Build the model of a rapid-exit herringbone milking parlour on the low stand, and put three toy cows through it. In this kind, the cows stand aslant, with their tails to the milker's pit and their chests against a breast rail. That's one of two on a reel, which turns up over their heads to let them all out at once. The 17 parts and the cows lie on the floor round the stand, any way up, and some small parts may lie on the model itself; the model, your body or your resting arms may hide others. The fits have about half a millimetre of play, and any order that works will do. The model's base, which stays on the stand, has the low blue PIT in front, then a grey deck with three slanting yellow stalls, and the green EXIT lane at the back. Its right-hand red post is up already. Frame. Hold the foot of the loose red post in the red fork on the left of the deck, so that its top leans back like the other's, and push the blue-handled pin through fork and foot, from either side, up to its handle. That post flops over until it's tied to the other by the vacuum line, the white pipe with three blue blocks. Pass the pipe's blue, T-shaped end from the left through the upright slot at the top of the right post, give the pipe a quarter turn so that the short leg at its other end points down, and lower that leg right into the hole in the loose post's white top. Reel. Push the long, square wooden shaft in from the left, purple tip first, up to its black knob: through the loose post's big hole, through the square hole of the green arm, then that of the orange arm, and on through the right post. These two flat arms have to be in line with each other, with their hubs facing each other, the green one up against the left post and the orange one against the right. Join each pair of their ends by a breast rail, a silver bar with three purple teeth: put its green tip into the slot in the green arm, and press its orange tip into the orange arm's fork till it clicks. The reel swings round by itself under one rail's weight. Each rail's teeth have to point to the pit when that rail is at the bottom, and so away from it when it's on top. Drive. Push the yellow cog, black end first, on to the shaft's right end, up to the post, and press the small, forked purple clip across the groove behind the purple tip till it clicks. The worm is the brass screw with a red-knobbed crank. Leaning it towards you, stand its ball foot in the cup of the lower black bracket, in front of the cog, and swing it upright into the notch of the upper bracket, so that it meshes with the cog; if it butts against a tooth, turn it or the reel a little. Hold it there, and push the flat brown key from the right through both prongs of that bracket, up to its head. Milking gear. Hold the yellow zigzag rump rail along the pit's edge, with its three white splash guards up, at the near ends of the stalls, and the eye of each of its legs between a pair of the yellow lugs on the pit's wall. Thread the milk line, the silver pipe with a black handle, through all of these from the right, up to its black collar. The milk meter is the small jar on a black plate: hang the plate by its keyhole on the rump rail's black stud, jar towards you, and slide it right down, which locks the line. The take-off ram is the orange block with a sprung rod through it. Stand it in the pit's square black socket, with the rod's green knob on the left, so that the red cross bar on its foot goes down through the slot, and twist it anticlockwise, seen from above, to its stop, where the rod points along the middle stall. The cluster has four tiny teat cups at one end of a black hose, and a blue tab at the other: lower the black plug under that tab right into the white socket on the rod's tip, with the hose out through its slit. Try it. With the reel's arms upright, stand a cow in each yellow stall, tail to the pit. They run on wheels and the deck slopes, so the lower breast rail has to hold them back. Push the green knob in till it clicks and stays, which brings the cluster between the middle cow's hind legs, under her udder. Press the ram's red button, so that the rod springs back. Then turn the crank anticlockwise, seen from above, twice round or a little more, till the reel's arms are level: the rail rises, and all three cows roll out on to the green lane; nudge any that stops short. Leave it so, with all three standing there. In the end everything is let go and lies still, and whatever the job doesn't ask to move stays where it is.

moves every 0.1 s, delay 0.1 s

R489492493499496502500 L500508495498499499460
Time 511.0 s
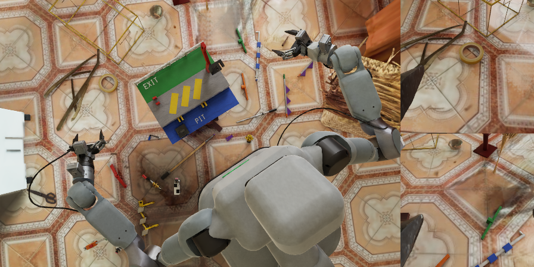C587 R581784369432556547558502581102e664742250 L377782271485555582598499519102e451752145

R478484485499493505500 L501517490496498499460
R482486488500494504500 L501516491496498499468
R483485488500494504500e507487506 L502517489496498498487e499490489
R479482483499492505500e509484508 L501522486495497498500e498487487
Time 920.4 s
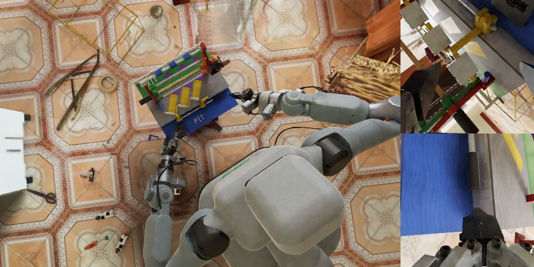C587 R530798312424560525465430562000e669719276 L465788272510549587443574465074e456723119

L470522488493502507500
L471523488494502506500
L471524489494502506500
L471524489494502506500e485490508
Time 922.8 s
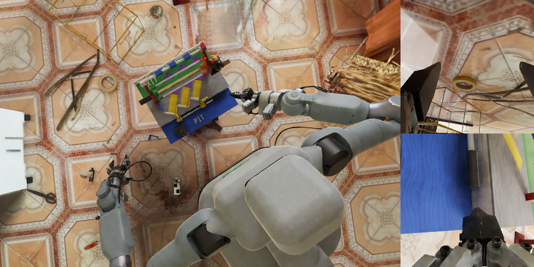C587 R530798313424560526465430562000e669719276 L395833240487584553409512459074e437715134

L471511479494502507500
L472513479493502507500
L472514479492502508500
L473515481492502509500
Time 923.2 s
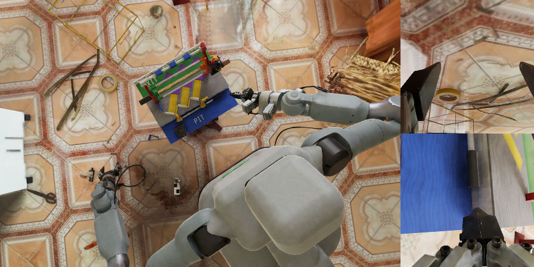C587 R530798313424560526465430562000e669719276 L382837232479587545407497463074e436717136

L473517481492503509500
L474518483491503510500
L473519483490503511500
L475521486490504511500
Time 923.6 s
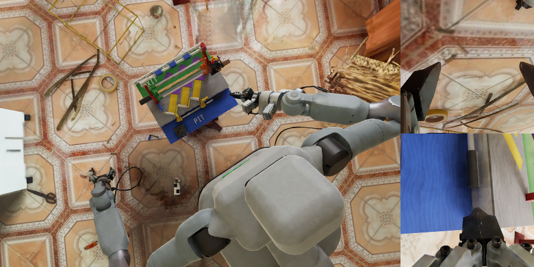C587 R530798313424560526465430562000e669719276 L370843225467588535407478470074e437723138

L475523485489503512500
L477525487489504513500
L479526489488505513500
L480526490488504513500
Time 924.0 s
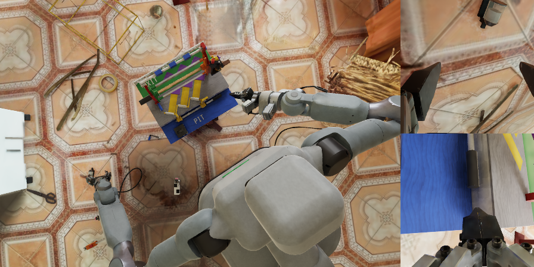C587 R530798313424560526465430562000e669719276 L360852219452585524412456482074e438732142

L483524493489504512500e497518522
L491517495493502507500e493507517
L492514496494502507500
L491514497493503508500
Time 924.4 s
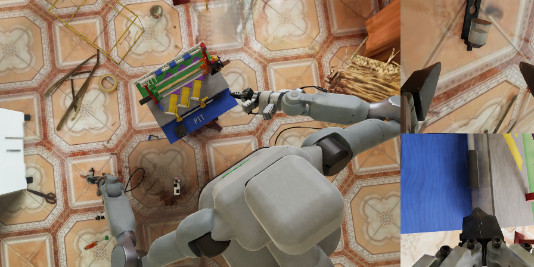C587 R530798313424560526465430562000e669719276 L353860217441579516420441493074e437739150

L496517497493503506500
L493512497495502505500e494504517
L496507497497500503500e490496513
L497505498496501503500
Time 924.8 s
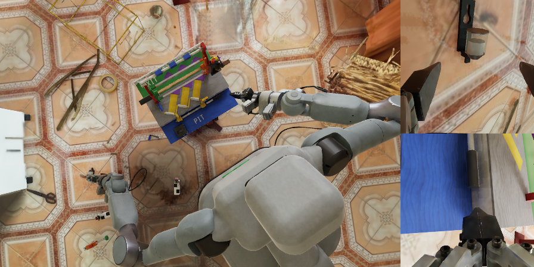C587 R530798313424560526465430562000e669719276 L350865216435575512425434499074e437743155

L495505498496502504500
L498508499497502504500
L499509499497501503500e495502513
L498508499497501503500e493500516
